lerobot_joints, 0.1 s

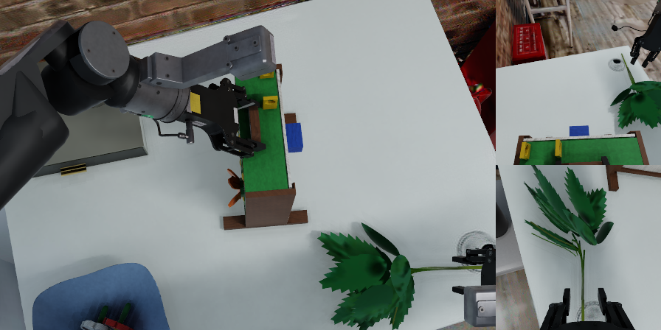R joints 37 120 -100 -131 15 -10 8, 174 -314 88, 38 39 -84, 92 -28 29, 35. L joints -92 27 103 -81 -57 22 -52, 432 -71 221, -13 -63 -76, -98 19 0, 52. Camera 157 14 980, 28 -8 -96, -28 -96 0
{"right_j1.pos": 37.5, "right_j2.pos": 120.3, "right_j3.pos": -100.1, "right_j4.pos": -131.3, "right_j5.pos": 14.8, "right_j6.pos": -9.7, "right_j7.pos": 8.2, "right_grip.pos": 50, "left_j1.pos": -92.3, "left_j2.pos": 26.7, "left_j3.pos": 103.0, "left_j4.pos": -81.0, "left_j5.pos": -57.0, "left_j6.pos": 21.6, "left_j7.pos": -52.1, "left_grip.pos": 74}

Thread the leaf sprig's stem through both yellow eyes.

{"right_j1.pos": 37.4, "right_j2.pos": 117.7, "right_j3.pos": -100.4, "right_j4.pos": -130.4, "right_j5.pos": 14.9, "right_j6.pos": -8.3, "right_j7.pos": 7.2, "right_grip.pos": 50, "left_j1.pos": -92.3, "left_j2.pos": 26.7, "left_j3.pos": 103.0, "left_j4.pos": -81.0, "left_j5.pos": -57.0, "left_j6.pos": 21.6, "left_j7.pos": -52.1, "left_grip.pos": 49}
